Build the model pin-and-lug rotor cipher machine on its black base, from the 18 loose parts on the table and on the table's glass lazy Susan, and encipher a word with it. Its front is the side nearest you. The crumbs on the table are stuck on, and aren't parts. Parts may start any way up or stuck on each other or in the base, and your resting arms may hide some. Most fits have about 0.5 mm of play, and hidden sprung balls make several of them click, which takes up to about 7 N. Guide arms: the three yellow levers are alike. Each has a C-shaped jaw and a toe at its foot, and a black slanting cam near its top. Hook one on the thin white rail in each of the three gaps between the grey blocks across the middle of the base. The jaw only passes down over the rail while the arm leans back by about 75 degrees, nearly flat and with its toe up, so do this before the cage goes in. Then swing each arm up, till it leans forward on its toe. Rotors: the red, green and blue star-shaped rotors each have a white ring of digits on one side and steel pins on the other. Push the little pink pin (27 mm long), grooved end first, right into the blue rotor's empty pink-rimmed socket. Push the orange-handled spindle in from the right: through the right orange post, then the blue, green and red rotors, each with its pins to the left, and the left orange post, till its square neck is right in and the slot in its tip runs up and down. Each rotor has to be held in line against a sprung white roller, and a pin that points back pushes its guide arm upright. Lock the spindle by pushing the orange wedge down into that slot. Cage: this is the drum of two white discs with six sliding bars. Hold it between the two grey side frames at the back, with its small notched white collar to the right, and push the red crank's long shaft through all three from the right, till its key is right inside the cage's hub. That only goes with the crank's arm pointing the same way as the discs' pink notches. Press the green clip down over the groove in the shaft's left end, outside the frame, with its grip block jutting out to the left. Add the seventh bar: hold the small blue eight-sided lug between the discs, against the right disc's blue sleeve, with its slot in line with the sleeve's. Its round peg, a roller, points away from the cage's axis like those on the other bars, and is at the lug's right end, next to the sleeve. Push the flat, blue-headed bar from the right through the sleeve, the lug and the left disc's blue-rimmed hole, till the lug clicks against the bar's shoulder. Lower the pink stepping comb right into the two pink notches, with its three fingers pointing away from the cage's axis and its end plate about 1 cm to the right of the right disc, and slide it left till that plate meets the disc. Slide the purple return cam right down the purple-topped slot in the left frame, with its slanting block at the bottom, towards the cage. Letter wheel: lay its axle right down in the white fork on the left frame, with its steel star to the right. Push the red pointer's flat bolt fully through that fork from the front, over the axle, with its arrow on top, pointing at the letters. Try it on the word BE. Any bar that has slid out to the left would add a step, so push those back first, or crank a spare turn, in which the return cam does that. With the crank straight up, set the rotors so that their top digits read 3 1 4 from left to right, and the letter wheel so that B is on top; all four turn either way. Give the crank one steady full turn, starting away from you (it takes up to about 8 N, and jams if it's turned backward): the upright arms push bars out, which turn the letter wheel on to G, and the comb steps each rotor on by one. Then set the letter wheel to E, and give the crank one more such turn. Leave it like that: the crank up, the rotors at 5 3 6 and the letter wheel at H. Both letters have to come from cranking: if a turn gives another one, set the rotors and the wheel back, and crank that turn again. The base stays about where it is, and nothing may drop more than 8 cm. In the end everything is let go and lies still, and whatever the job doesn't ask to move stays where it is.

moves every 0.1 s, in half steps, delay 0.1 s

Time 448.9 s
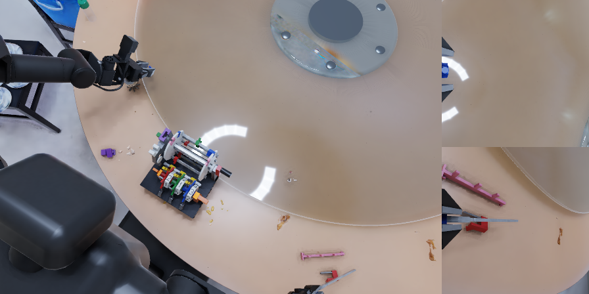C573 R579732213566564538543510410012e552625182 L429741410546571553576500435018e355646337

R477476543501464515490 L499502498500500500483
R478472550503464514490 L499502498500500500483
R477472552506464515490 L499502498500500500483
R477474552504464516490
R477472555503464514490
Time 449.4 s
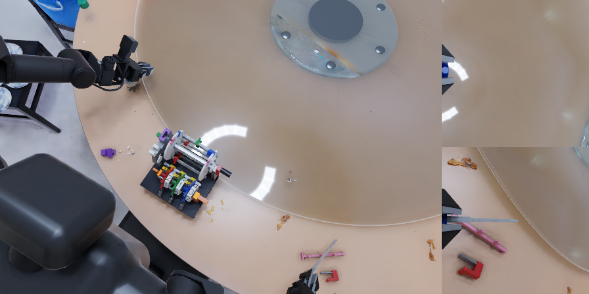C573 R571725227537571560570521431012e555610193 L429741410546571554576500435018e355646337

R477472559505464513490
R477474559505464513490
R478474561506462512490
R479474563506462512490
R479476563505464513490
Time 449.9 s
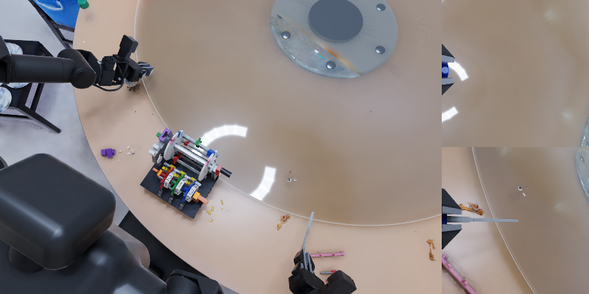C573 R564719241506571570584534458012e555601201 L429741410546571554576500435018e355646337

R479476563505464513490
R477478564506464512490
R475478565506462512490
R474480563505462513490
R476482562505464513490
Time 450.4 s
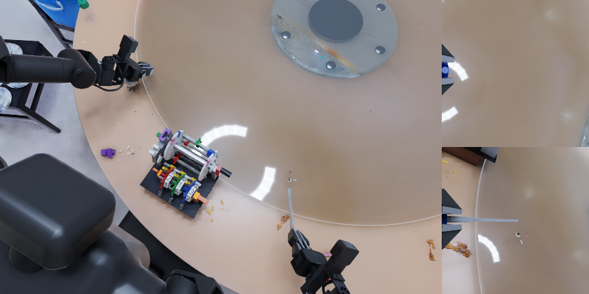C573 R557714256473567569588547489012e554597207 L429741410546571554576500435018e355646337

R473484561505462513490e504508512
R474484559506462512490e506514511
R477484559507464514490
R473488557506464515490
R472490555505464513490
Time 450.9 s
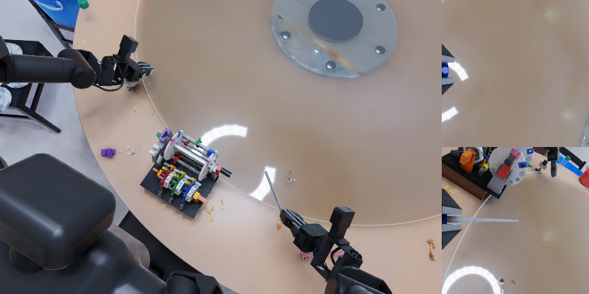C573 R550710270443559558579558519012e556601214 L429741410546571554576500435018e355646337

R473492552505464513490
R473494548506462515490
R474496545506462515490e509542543
R475498542503464514490e506544546
R475498542505464513490
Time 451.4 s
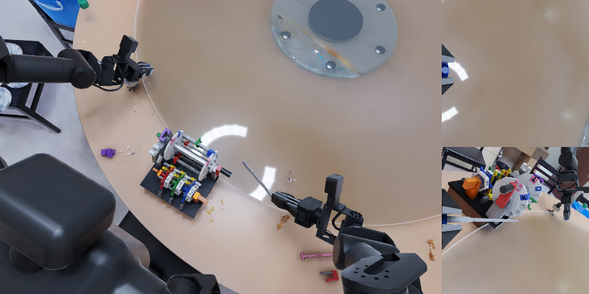C573 R543709280422548540562565543012e557609224 L429741410546571554576500435018e355646337

R475502538505464513490
R477504530504468512490
R486504521502478508490
R489504517501486506490
R489504514503490505490
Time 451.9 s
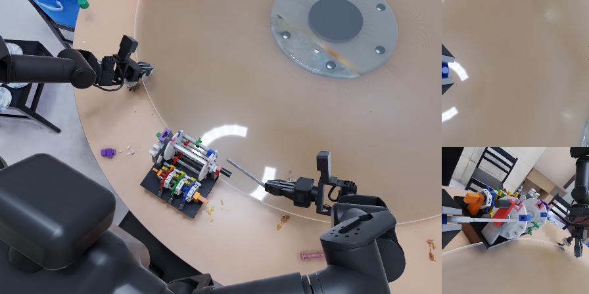C573 R539709287411540521544569557012e557617236 L429741410546571554576500435018e355646337

R489504513502490504490
R489502510502492504490
R492500511502492504490
R493502508500494504490
R492502511501494502490
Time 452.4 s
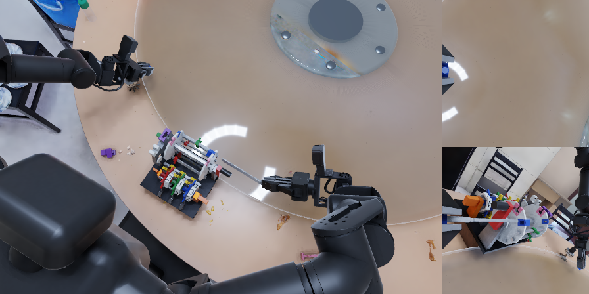C573 R536710289408537515538569561012e556621240 L429741410546571554576500435018e355646337

R491502509501494502490
R497498506
hold
hold
hold
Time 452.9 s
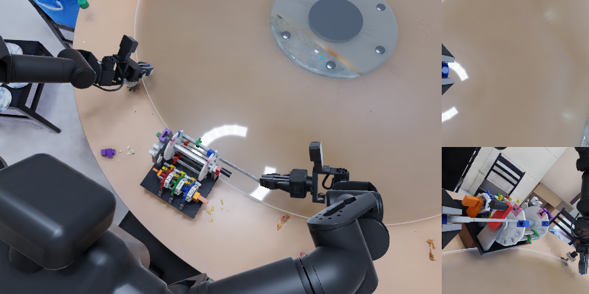C573 R535710290408536512536569562012e555622242 L429741410546571554576500435018e355645337

hold
L500492500
L500484500
L501458502
L504432507
L510440515
L512466514
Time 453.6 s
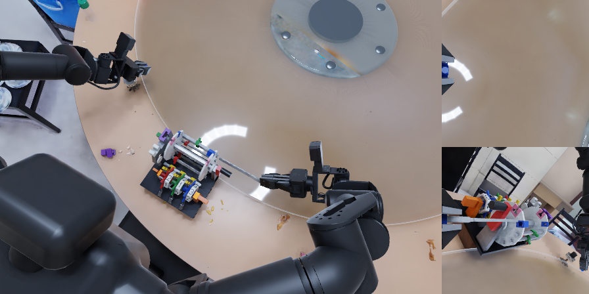C573 R535710290408536512536569563012e555622242 L428735408545572553576501435018e352642336

L509484509
L507486510
L507486510
L507486510
L506488508
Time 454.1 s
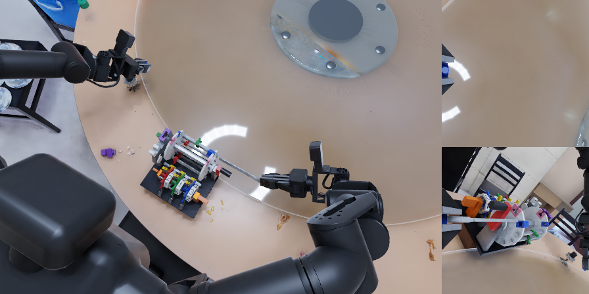C573 R535710290408536512536569563012e555622242 L428734409545572553576501435018e351641336

L505492504
L502496504
hold
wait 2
L516486483493512499490
L527472466485524497490
